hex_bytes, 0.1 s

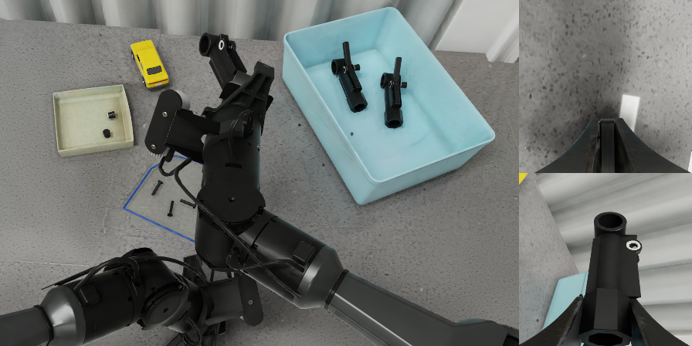R 24 471 388, 6 30 95, 34 -90 27, 30. L 12 701 169, 34 94 7, 19 0 -98, 9. Camera 714, 9 86 51, 99 -11 0

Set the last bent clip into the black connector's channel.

800800800800800800FFF8097ED7867FB8097D7FFF
